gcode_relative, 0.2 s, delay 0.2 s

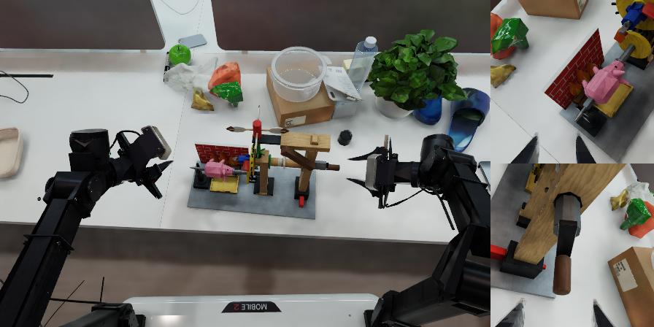R 338 -254 162, 36 83 -43, 86 -11 50, 44. L 346 191 234, 57 -56 -61, -80 -54 -26, 25. Camera -20 -14 863, 48 3 -88, -2 -100 -4

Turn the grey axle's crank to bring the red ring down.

T1 G91 G1 X0.0 Y0.0 Z0.0 A0.0 B0.0 C0.0 S43.1
T2 G91 G1 X1.3 Y8.2 Z1.7 A-3.6 B3.0 C1.7 S26.1
